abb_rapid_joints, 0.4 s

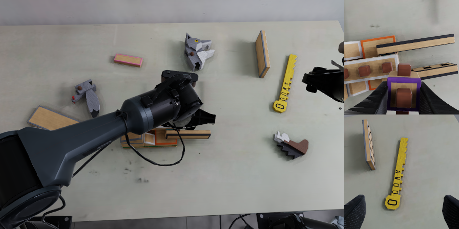R joints -14 70 -48 -2 30 2, 326 -390 233, 67 -18 -72, -26 -96 -1, 80. L joints -56 114 -90 9 62 -51, 269 -36 138, 25 -5 -97, -15 -99 1, 31. Camera 4 0 717, 44 -3 -90, -2 -100 2
T_ROB_R: MoveAbsJ [-14.1,70.2,-48.4,-1.6,29.8,2.1], vmax, fine, tool0;
T_ROB_R: g_MoveTo 79.7;
T_ROB_L: MoveAbsJ [-55.8,114.0,-90.2,9.5,62.2,-51.1], vmax, fine, tool0;
T_ROB_L: g_MoveTo 30.9;

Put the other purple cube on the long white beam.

T_ROB_R: g_MoveTo 81.5;
T_ROB_L: MoveAbsJ [-51.5,110.0,-86.2,10.6,63.0,-54.7], vmax, fine, tool0;
T_ROB_L: g_MoveTo 0.0;
